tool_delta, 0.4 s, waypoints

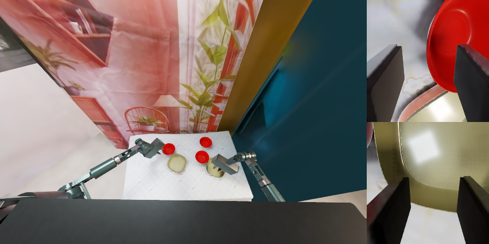R 247 863 306, -22 97 12, 85 25 -46, 30. L -186 862 441, 31 92 25, 71 -39 59, 31. Base. Camera 949, 0 75 66, 100 0 0

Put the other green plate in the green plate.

R530574486499501501500 L500500500500500500499 B500500500
